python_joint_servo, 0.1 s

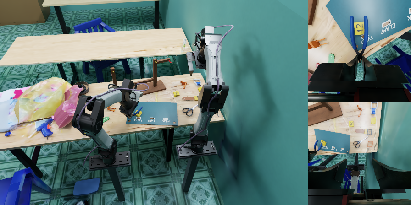R joints -11 85 109 -86 -4 -9, 274 -279 317, 48 -2 -88, -3 -100 0, 87. L joints -27 76 46 -37 3 12, 234 109 78, 33 -24 -91, -63 -77 -3, 15. Camera -539 74 974, 69 -10 -72, -14 -99 0
right.servo_j([-0.200, 1.480, 1.910, -1.505, -0.076, -0.153])
right.gripper.move(0.087)
left.servo_j([-0.466, 1.319, 0.801, -0.639, 0.059, 0.211])
left.gripper.move(0.015)

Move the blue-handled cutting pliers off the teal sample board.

left.servo_j([-0.265, 1.144, 0.661, -0.597, 0.097, 0.164])
left.gripper.move(0.000)
